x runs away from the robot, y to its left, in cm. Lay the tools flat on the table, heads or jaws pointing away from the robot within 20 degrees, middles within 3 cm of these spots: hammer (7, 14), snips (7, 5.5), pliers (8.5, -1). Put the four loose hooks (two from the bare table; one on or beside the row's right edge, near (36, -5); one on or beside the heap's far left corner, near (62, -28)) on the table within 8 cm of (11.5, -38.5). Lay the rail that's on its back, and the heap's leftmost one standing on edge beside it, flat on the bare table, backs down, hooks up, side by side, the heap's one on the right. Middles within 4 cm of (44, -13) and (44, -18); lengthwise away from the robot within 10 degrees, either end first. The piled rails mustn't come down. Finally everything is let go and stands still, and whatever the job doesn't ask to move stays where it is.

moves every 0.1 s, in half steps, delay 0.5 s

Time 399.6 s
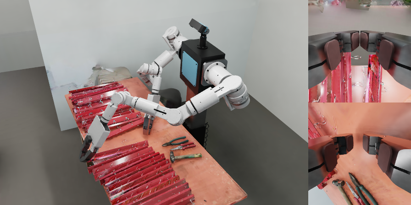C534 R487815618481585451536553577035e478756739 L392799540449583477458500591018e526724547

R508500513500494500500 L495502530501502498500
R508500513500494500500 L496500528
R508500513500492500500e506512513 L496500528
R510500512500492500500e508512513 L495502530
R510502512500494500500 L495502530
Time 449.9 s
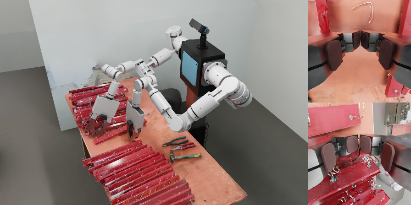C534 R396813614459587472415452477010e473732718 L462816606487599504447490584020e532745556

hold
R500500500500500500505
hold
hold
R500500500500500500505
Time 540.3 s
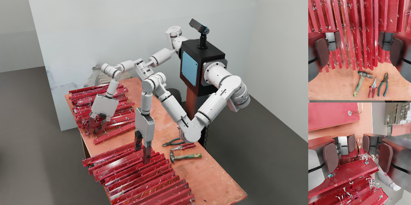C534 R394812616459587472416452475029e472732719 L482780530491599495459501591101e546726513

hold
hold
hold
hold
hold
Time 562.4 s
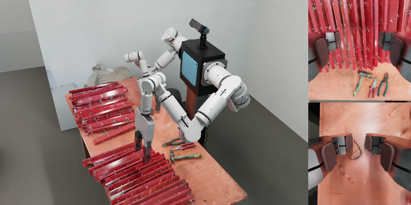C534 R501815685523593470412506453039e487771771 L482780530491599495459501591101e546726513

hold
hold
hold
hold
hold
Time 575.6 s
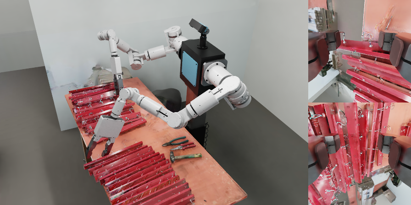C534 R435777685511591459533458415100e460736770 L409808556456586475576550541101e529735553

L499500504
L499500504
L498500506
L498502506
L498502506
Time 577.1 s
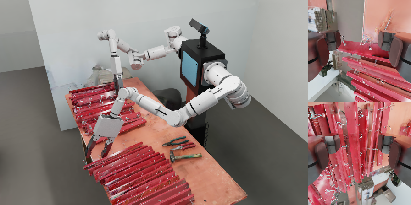C534 R435777685511591459533458415100e460736770 L407808558457586474577550540100e528734555

L495500507
L494500511
L496500511
L497500509
L495500509
L495500509
L495500507
L497500508
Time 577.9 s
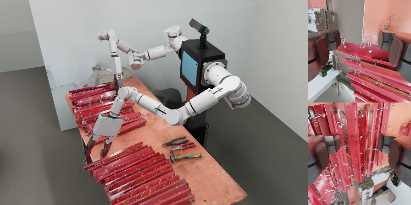C534 R435777685511591459533458415100e460736770 L407808560457586474577550540100e527733557

L497500508
L496500505
L496500505
L498500506
L499500504
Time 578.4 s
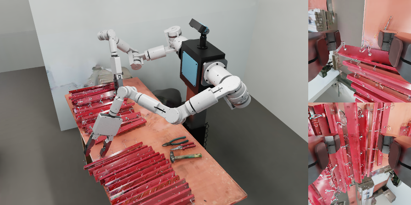C534 R435777685511591459533458415100e460736770 L405808562457586474577550540100e526732559

L499500504
L499500504
L499500504
L497500503
L497500503
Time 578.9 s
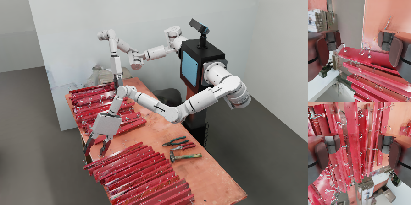C534 R435777685511591459533458415100e460736770 L405808563457586474577550540100e526731560

L499500504
L499500504
L498500506
L498500506
hold
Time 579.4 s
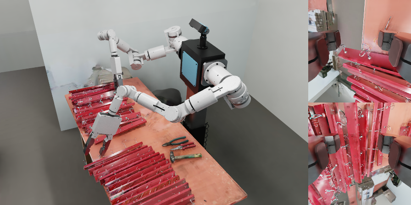C534 R435777685511591459533458415100e460736770 L404808564457586474577550540101e525730561

hold
hold
hold
L503494492
L507488486
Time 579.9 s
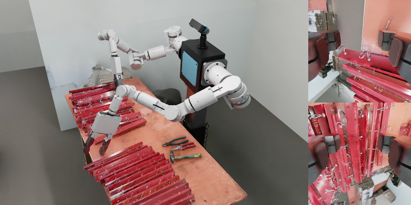C534 R435777685511591459533458415100e460736770 L404808566457586474577550540100e525730562

L510490484
L511498483
L509502482
L509500482
L507500488
L506502489
L506502489
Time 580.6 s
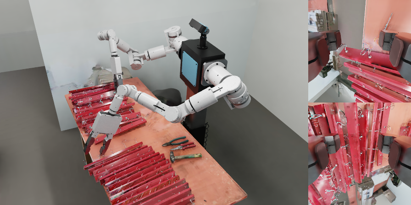C534 R435777685511591459533458415100e460736770 L405807564456586475576550541101e526731560

L506502489
L506502489
L505502491
L505502491
L502500494
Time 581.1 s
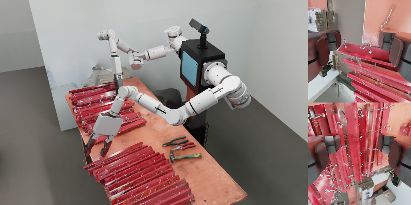C534 R435777685511591459533458415100e460736770 L407807560456586475576550541101e527733557

L501504496
L501504496
L502506494
L501504496
L503504497
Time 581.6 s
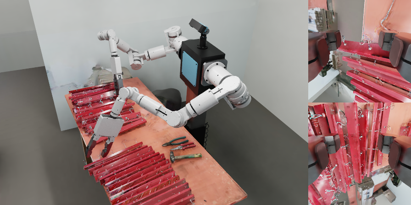C534 R435777685511591459533458415100e460736770 L408808558456586475576550541101e528734554

L501504498
L501504496
L501502496
L503502497
L503502497
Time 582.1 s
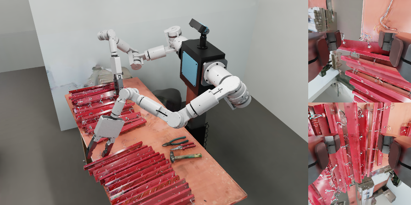C534 R435777685511591459533458415100e460736770 L409809557457587475576550541101e528735554

L501502496
L501500496
L502500494
L502500494
L502500494
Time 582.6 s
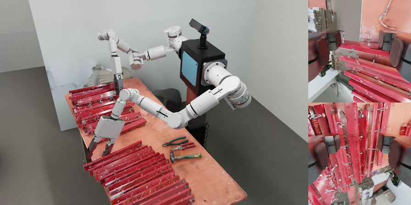C534 R435777685511591459533458415100e460736770 L409810557457587475576550541101e529736553

hold
hold
hold
hold
L498492506
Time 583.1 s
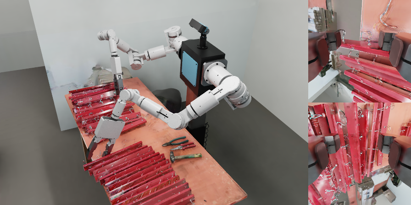C534 R435777685511591459533458415100e460736770 L410810556457587475576550541101e529737552

L493482512
L487484519
L483488524
L484494522
L484496522
L483498524
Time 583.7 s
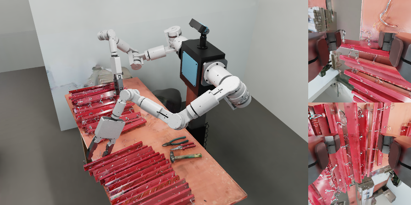C534 R435777685511591459533458415100e460736770 L410809556457587475576550541101e529736552

L483500524
L486500521
L487502519
L486506521
L491508514
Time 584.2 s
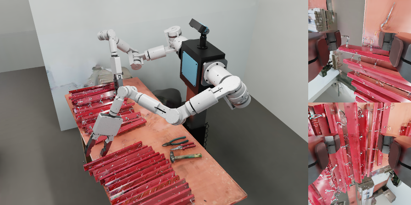C534 R435777685511591459533458415100e460736770 L406807561457587474577550540101e526732558

L496510505
L502506511
L506502519
L506502524
L508502526
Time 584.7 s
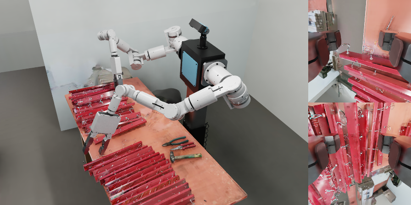C534 R435777685511591459533458415100e460736770 L402808566457587475577550540101e524728564

L508500524
L511500523
L515500523
L517502523
L515502518
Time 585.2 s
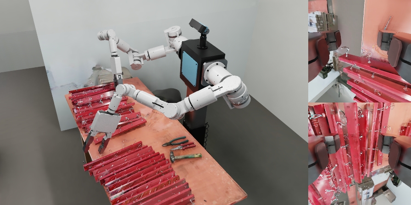C534 R435777685511591459533458415100e460736770 L402809569456586474576550540098e524728566

L516502514
L520500516
L516500514
L516502514
L520502516
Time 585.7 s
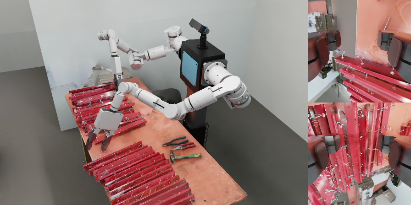C534 R435777685511591459533458415100e460736770 L406808575456586475576550540100e525731567

L518502515
L515502512
L515500512
L515500512
L513500511
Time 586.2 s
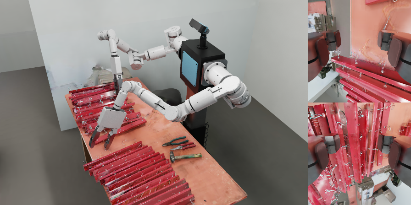C534 R435777685511591459533458415100e460736770 L410808580456586475576550540100e526734567

L511500510
L509502510
L508502507
L508500507
L508500507
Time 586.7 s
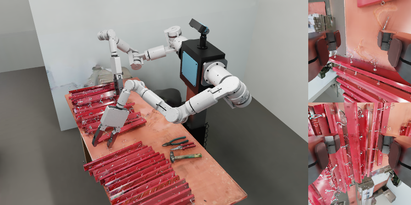C534 R435777685511591459533458415100e460736770 L414808583456586475577550540101e527737567

L508500507
L505500504
L505502504
L505500504
L505500504
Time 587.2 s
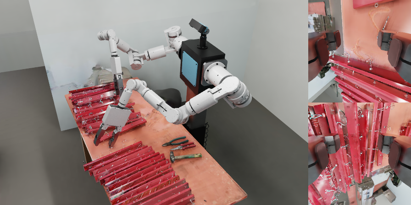C534 R435777685511591459533458415100e460736770 L417809585456586475577550540100e528739567

L505500504e502506511
L503500503e502506511
L504502506
L505500504
L505500504
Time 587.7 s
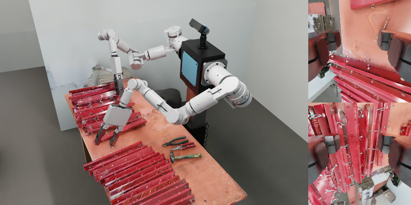C534 R435777685511591459533458415100e460736770 L418809586456586475577550540101e528740568

L503502503
L503502503
L503500503
L505500504
L505500504
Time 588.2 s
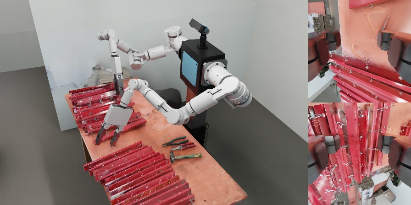C534 R435777685511591459533458415100e460736770 L419809586456586474576550540100e529741569

L503500503
hold
hold
hold
hold
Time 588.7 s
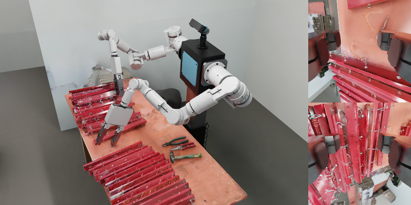C534 R435777685511591459533458415100e460736770 L420809587457586475576550540100e529742569

L500482500500496500500
L499462497
L497470501508484503500
L498488499514470503500
L501498503516468504492
L499498502516468504495
L500500500514468503505e487470502
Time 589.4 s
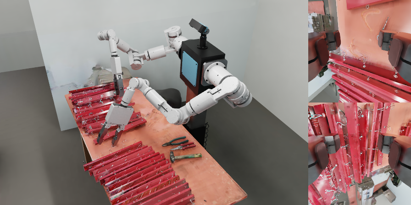C534 R435777685511591459533458415100e460736770 L421807587457587474576550541100e529741570

L499498502514468503500e487466495
L499494497514468503500
L501496498516466504500
L500498500516468504493
L500500500514468503493e489470494
